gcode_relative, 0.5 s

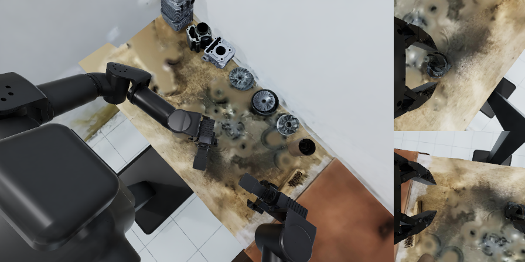R 348 -371 138, -1 0 -100, 98 21 0, 70. L 341 -67 51, -1 1 -100, -59 81 1, 84. Camera 242 -123 912, 13 13 -98, 74 -67 1

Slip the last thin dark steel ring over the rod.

T1 G91 G1 X0.0 Y0.0 Z0.0 A0.0 B0.0 C0.0 S70.1
T2 G91 G1 X24.0 Y16.1 Z70.8 A-0.1 B-0.1 C-0.1 S84.1
